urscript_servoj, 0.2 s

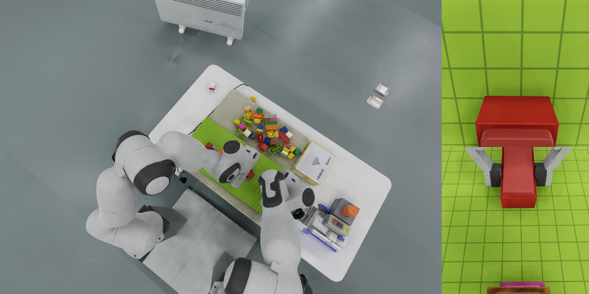R joints 18 22 -4 -131 52 147 -78, 498 -96 98, -2 41 -91, 100 3 -1, 31. L joints 19 34 -39 -133 -8 168 -53, 495 19 72, 2 -40 -92, 100 4 0, 31. Camera 257 8 1267, 21 16 -96, 61 -79 0
servoj([0.3220, 0.3768, -0.0774, -2.2942, 0.9029, 2.5687, -1.3587]) # right
rq_move(155) # right
servoj([0.3273, 0.6003, -0.6812, -2.3168, -0.1461, 2.9264, -0.9195]) # left
rq_move(153) # left

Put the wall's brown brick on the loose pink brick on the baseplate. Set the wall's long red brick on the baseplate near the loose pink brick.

servoj([0.3268, 0.4102, -0.0681, -2.2812, 0.9428, 2.6018, -1.3634]) # right
rq_move(255) # right
servoj([0.3045, 0.6126, -0.6642, -2.3125, -0.1490, 2.9539, -0.9534]) # left
rq_move(255) # left
